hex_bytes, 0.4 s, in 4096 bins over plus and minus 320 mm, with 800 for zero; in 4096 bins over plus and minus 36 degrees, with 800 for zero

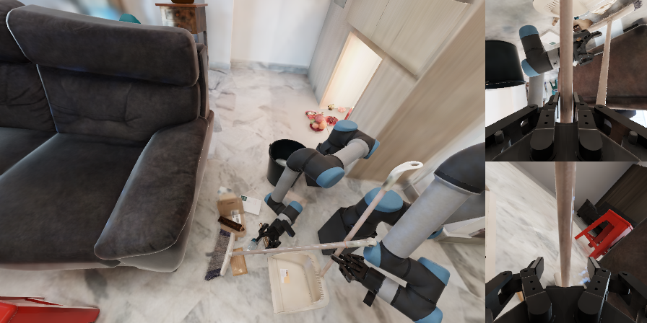R 176 971 332, -70 16 -70, -61 -65 46, 62. L 451 798 242, -64 32 69, -76 -17 -63, 17. Camera 1177, 6 74 67, 100 -8 0

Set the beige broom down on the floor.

8007FE82C80080080045A800800800800800800FF1
